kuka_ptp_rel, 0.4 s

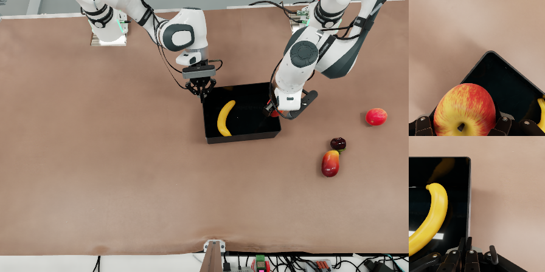R joints 17 33 40 -118 -91 137 116, 416 -21 91, 60 9 -80, 15 -99 0, 6. L joints -18 11 -12 -126 3 135 -78, 473 266 147, -3 1 -100, 73 -69 -3, 67. Camera 889 57 1028, -31 -6 -95, -5 100 -5

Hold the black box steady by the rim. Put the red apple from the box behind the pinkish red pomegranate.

R: PTP_REL {A1 0.00, A2 0.06, A3 0.00, A4 0.00, A5 0.00, A6 -0.14, A7 -0.02}
R: GRIP(0.0)
L: PTP_REL {A1 3.27, A2 -1.62, A3 1.79, A4 -2.27, A5 -0.91, A6 0.74, A7 9.84}
L: GRIP(26.8)
